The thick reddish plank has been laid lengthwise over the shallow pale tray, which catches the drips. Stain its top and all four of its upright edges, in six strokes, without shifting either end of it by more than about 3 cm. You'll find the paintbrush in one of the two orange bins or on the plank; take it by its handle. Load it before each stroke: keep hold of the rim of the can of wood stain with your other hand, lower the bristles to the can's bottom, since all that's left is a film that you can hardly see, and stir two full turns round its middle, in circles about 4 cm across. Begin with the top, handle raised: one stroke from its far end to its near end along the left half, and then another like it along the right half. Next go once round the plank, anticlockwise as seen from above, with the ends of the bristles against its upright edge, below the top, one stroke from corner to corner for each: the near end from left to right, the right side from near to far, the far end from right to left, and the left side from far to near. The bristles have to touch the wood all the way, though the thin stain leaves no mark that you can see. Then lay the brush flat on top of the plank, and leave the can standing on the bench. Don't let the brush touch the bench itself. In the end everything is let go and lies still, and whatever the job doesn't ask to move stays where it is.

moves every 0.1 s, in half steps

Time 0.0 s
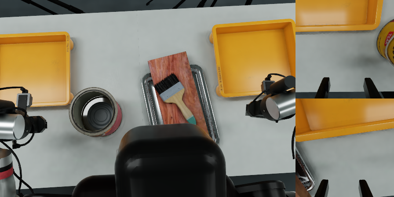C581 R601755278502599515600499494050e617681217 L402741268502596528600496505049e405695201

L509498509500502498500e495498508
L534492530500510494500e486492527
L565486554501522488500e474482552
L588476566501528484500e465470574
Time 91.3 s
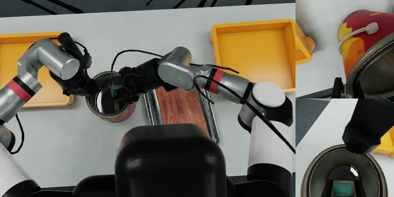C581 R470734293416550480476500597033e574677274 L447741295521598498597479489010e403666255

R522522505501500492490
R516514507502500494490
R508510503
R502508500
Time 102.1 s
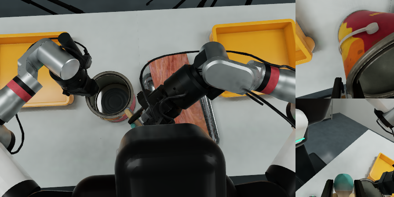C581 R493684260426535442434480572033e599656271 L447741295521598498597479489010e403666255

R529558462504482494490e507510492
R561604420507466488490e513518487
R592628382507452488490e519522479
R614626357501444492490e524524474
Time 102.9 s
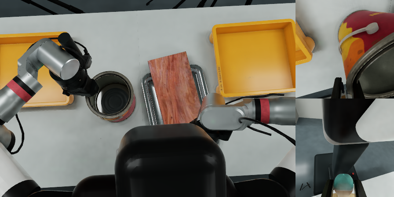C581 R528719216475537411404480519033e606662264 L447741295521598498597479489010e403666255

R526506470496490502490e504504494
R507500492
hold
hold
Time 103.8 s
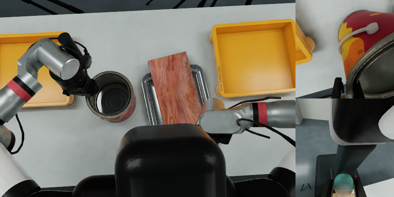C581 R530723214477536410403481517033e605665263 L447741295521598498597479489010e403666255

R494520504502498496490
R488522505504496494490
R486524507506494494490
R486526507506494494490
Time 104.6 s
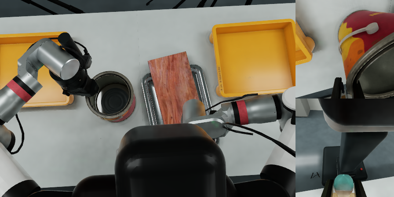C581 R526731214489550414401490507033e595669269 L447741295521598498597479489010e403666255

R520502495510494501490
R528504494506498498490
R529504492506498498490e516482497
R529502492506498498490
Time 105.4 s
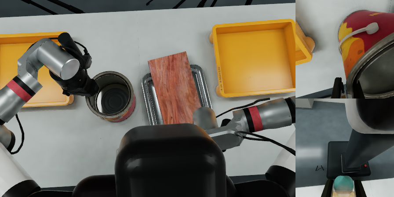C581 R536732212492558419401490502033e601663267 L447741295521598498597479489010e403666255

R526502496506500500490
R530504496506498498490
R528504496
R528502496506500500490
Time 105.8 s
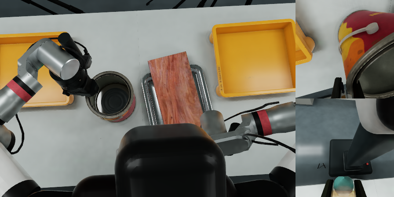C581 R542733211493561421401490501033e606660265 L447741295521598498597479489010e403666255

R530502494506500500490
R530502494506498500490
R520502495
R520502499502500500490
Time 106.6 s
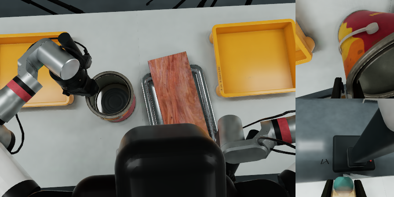C581 R553734211494566425400490500033e614652258 L447741295521598498597479489010e403666255

R528502502504500500490
R528502502504500500490
R528502502504500500490
R528500504504498500490
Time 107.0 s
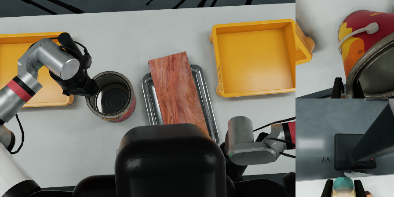C581 R559734211494568427401490499033e618647253 L447741295521598498597479489010e403666255

R530500504
R530502504504500498490
R530502504
R528502504504498500490
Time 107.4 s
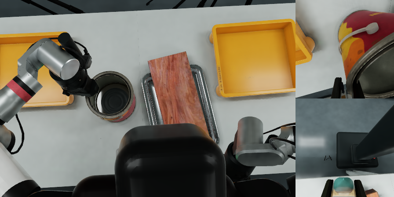C581 R565734212495570429401490498033e621643249 L447741295521598498597479489010e403666255

R528502504
R528502506
R530502506
R530500506502500498490
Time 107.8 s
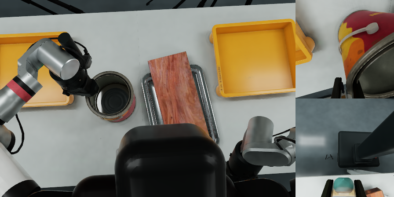C581 R570735214495571430401490497033e623638246 L447741295521598498597479489010e403666255

R530500506
R530502506502500500490
R530502506
R530500506502500500490
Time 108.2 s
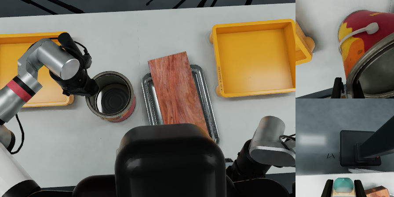C581 R576735215495572431401489496033e624634242 L447741295521598498597479489010e403666255

R520500505
R516496499500502502490
R514494493500500506490
R519492489498500504490
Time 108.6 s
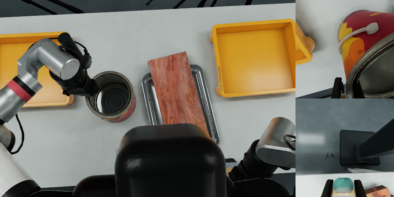C581 R579734214493572431401487496033e625630238 L447741295521598498597479489010e403666255

R513484493498502504490
R508476499
R506472500500500504490
R506472502500498506490
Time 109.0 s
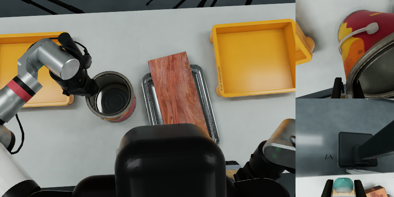C581 R581729213491570430401484497033e625624234 L447741295521598498597479489010e403666255

R506472504
R506472504500500504490
R502484502
R502496502
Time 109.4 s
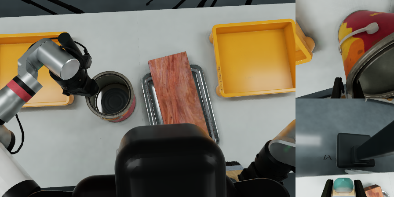C581 R582725213489570429402481497033e625620231 L447741295521598498597479489010e403666255

hold
hold
R495500510e500504506
R486500529502502498490e501512514
R471500552506504496490e500520526
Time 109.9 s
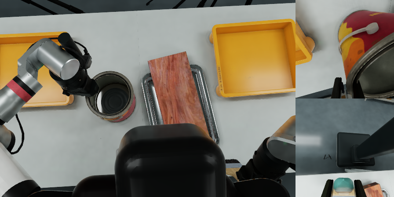C581 R580724217489570430402482498033e624622233 L447741295521598498597479489010e403666255

R453498579510506497490e498528538
R434488596512508499490e493534548
R417476605514510499490e488534555
R403462608516512501490e482534563
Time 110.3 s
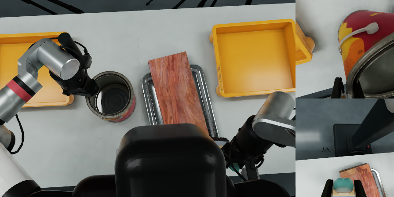C581 R565721236485576437401485505033e622628243 L447741295521598498597479489010e403666255

R391448603516512503490e474532566
R384432591516512505490e467530568
R383418574513512509490e462524566
R390410555509512511490e460518561
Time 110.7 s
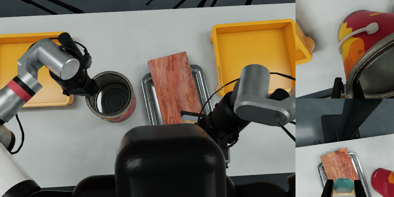C581 R542706252476580445403481514033e616634256 L447741295521598498597479489010e403666255

R399408537507510509490e456514557
R414412522507508509490e459510549
R431424511505504508490e463506538
R452442505501504508490e472502528
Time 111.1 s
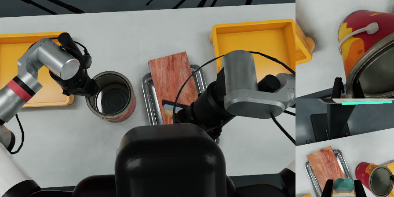C581 R527690255469580449405475519033e609636265 L447741295521598498597479489010e403666255

R470464502e483500517
R488484503e491500507
R496496502
hold
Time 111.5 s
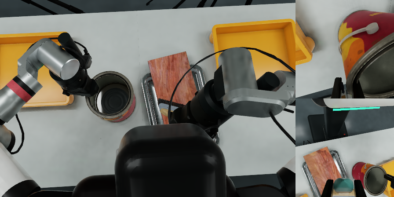C581 R524687256467580450405474520033e606636267 L447741295521598498597479489010e403666255

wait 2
R489498507500504502490e496504504
R466498524498514506490e485516513
R435498544493528510490e472536526
R406498560487540513490e456554535
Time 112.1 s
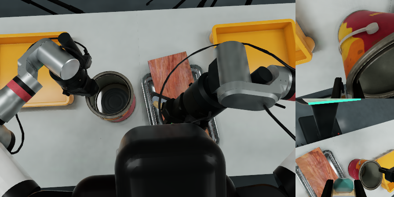C581 R515687262456577453411471535033e602641270 L447741295521598498597479489010e403666255

R383494570481550519490e443568536
R373494576473556520490e436578532
R368496580464560522490e428584527
R371500576459560519490e425586517
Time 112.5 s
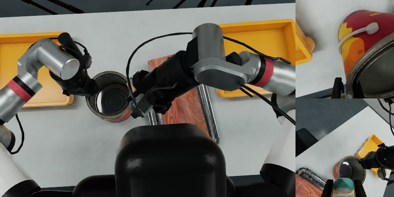C581 R488685278429559463439472574033e589657277 L447741295521598498597479489010e403666255

R383506570455558517490e423582507
R398510561455552515490e430574499
R416514551457544511490e440560494
R438514534467532508490e452544493
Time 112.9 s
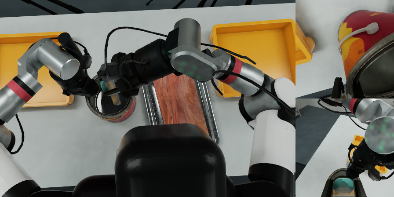C581 R469687290413543476471495596033e576670277 L447741295521598498597479489010e403666255

R465510520480518505490e472528492
R487504507492506503490e490512495
R498500504
hold
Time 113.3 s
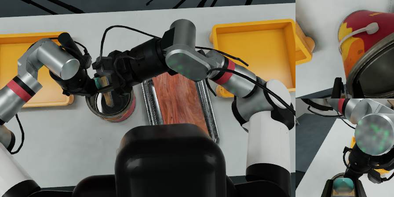C581 R466688292411540478476500597033e573673276 L447741295521598498597479489010e403666255

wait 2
R500512500
R500524500
R500534500
R500534500
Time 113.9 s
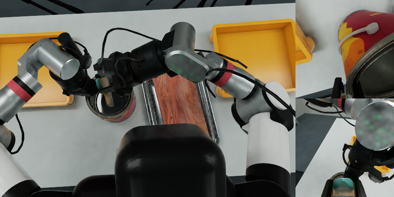C581 R466693292411539478476500597033e573675275 L447741295521598498597479489010e403666255

R500532498
R500532498
R500532498
R500522500
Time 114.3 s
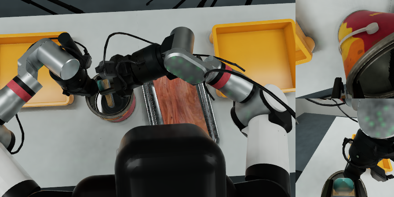C581 R466698292411539478476500597033e573678273 L447741295521598498597479489010e403666255

R500522500
R500526500
R500532498
R500532498
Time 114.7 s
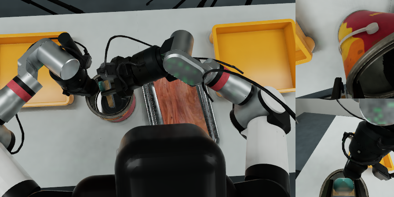C581 R466703292411539478476500597033e573680272 L447741295521598498597479489010e403666255

R500532498
R500534498
R500532498
R500522498
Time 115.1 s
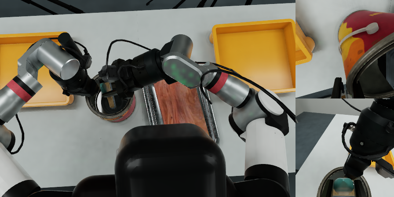C581 R466709292411539478476500597033e573682271 L447741295521598498597479489010e403666255

R500520498
R500526500
R500534498
R500534498
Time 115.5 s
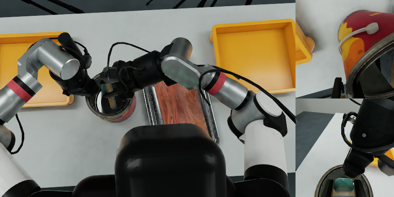C581 R466714292411539478476500597033e572684269 L447741295521598498597479489010e403666255

R500532498
R500532498
R500532498
R500522498
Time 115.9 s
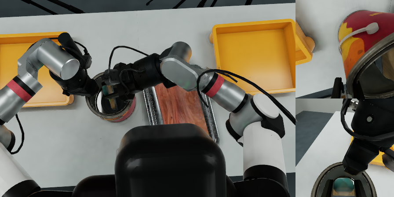C581 R466720292411539478476500597033e571686268 L447741295521598498597479489010e403666255

R500520498
R498526498
R500534496
R500532498
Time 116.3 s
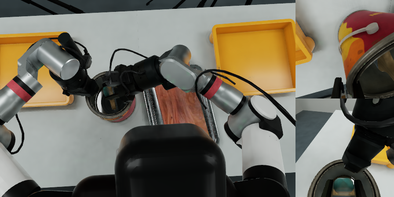C581 R466724292411539478476500597033e570688266 L447741295521598498597479489010e403666255

R500532498
R500530498
R500532496
R500520496
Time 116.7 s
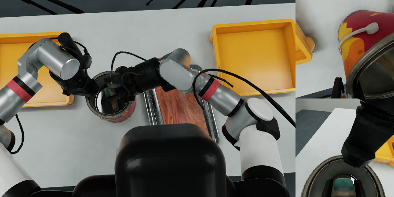C581 R466730292411539478476500597033e569689265 L447741295521598498597479489010e403666255

R502520496500500494490
R502524500503500490490
R504530500503500490490
R504528500503500490490
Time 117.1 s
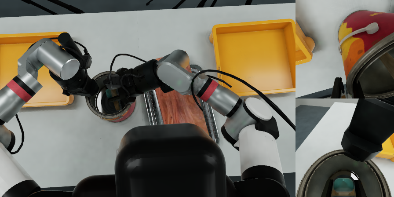C581 R467735292413545479477500597033e568689265 L447741295521598498597479489010e403666255

R502522498
R498512498
R500506500
R500504500
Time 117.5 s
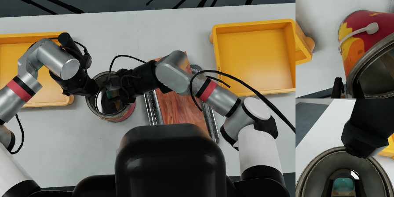C581 R466737292414546479477500597033e568689265 L447741295521598498597479489010e403666255

R502498500
R502492498
R497492510500500502490
R491494519502498504490
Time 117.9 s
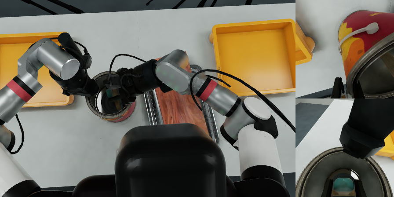C581 R466737294414546479476500597033e567689266 L447741295521598498597479489010e403666255

R487496521502500506490
R483496517499500510490
R484498507497500512490
R486496499497500512490
